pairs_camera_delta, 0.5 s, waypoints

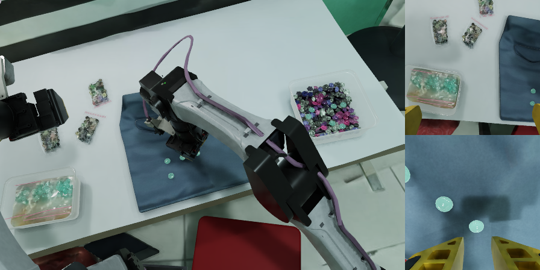R -18 32 745, 14 46 88, 49 -80 34, 23. L -305 -21 529, -5 1 100, 94 -34 5, 94. Camera 725, -12 -45 -88

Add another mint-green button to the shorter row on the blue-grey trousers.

R: position x=+101 y=-52 z=-51 rotation rx=+1.5 ry=+5.5 rz=+10.7 grip=-1 | L: position x=+0 y=+0 z=+0
